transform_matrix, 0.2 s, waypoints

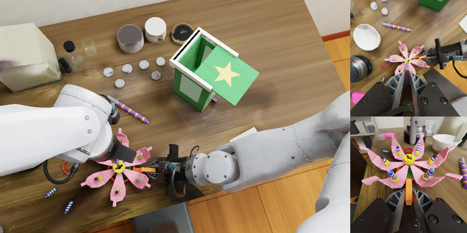R 230 -13 33, 27 73 -63, 94 -35 0, 13. L 270 61 218, -1 0 -100, -59 -81 1, 13. Camera 142 -34 870, 26 -11 -96, -27 -96 4
right matrix: 0.217 0.937 0.272 0.230 0.586 -0.349 0.731 -0.013 0.780 0.001 -0.625 0.033; gripper: 0.013
left matrix: 0.806 -0.592 -0.009 0.270 -0.592 -0.806 -0.002 0.061 -0.006 0.007 -1.000 0.218; gripper: 0.013

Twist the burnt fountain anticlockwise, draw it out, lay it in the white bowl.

right matrix: 0.214 0.940 0.267 0.229 0.588 -0.342 0.733 -0.012 0.780 0.001 -0.626 0.032; gripper: 0.000
left matrix: 0.810 -0.586 -0.005 0.270 -0.586 -0.810 0.005 0.062 -0.007 -0.001 -1.000 0.222; gripper: 0.000
